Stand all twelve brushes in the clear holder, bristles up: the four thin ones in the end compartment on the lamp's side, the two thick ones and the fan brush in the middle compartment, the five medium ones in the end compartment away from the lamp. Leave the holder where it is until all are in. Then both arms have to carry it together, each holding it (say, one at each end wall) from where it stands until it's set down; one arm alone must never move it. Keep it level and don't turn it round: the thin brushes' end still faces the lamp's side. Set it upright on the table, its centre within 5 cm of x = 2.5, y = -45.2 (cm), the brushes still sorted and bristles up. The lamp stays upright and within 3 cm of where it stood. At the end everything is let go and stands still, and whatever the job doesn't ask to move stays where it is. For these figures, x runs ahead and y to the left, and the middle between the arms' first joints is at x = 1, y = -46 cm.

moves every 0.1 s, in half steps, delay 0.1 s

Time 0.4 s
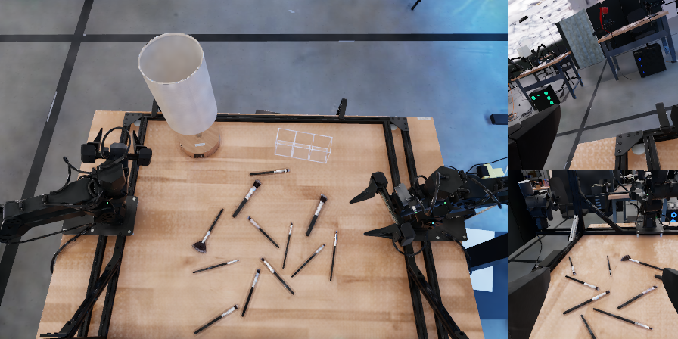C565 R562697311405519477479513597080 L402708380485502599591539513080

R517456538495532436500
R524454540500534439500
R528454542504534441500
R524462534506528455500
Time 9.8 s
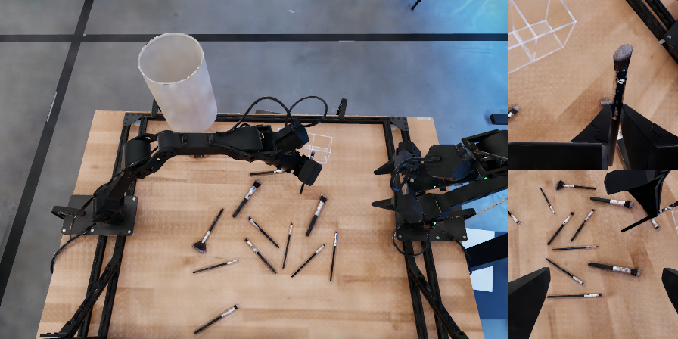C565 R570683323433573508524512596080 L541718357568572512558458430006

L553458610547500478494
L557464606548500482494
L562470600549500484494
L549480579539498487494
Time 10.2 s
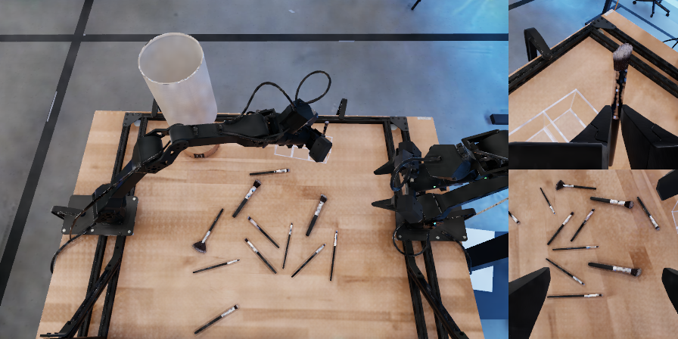C565 R570683323433573508524512596080 L552711379577555532552475418006

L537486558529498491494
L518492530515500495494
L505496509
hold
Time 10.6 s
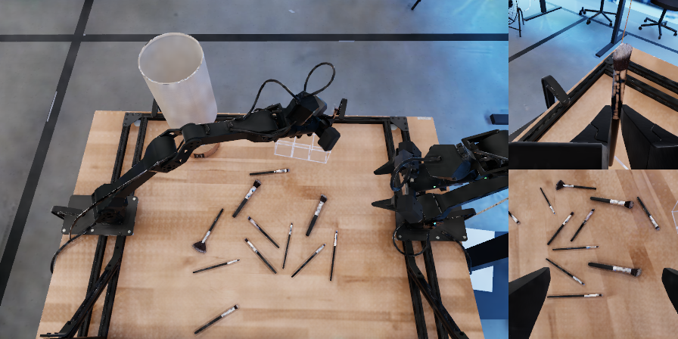C565 R570683323433573508524512596080 L558710390579545541551487415006

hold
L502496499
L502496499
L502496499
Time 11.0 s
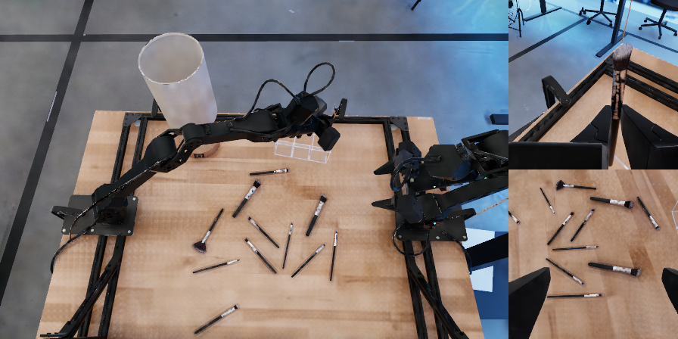C565 R570683323433573508524512596080 L558709390580544541551488415006

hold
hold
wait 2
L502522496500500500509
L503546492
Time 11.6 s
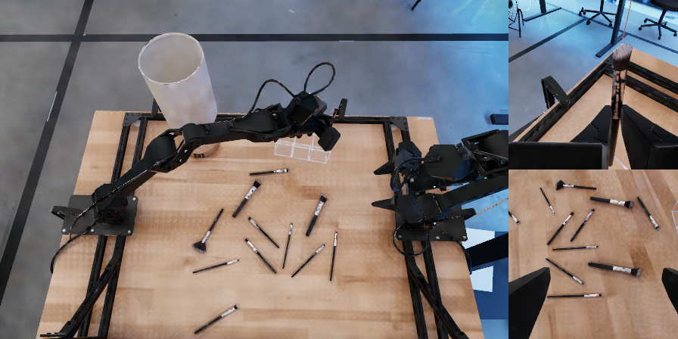C565 R570683323433573508524512596080 L558710390580544541551487415007

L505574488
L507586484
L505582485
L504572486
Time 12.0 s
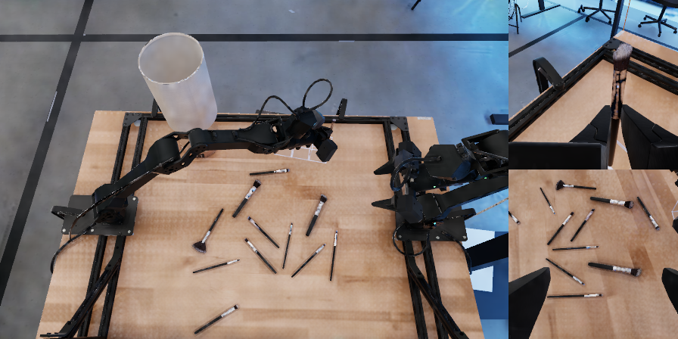C565 R570683323433573508524512596080 L559724387580545541551487415007

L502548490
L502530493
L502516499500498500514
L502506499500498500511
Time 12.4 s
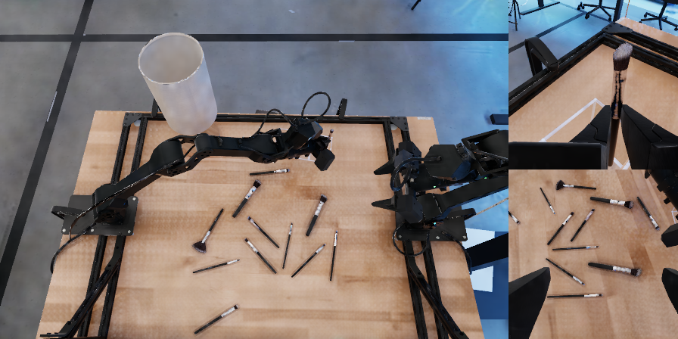C565 R570683323433573508524512596080 L559732385580544541551487415009

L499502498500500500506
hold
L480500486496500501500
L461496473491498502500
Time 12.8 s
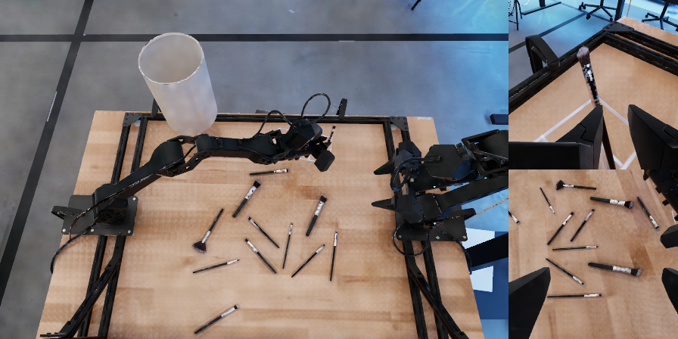C565 R570683323433573508524512596080 L559733385579545541551487415018

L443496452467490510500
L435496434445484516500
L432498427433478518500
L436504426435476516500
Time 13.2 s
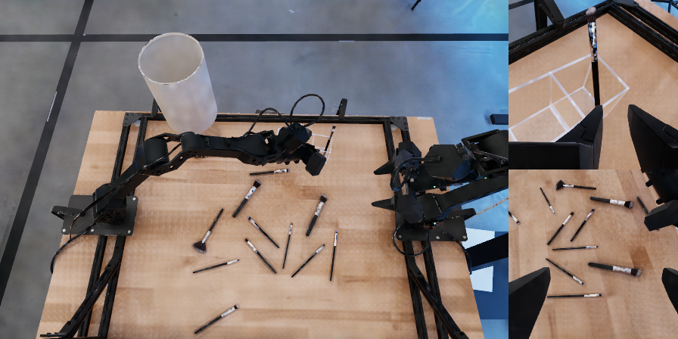C565 R570683323433573508524512596080 L547731375572560535560470426018

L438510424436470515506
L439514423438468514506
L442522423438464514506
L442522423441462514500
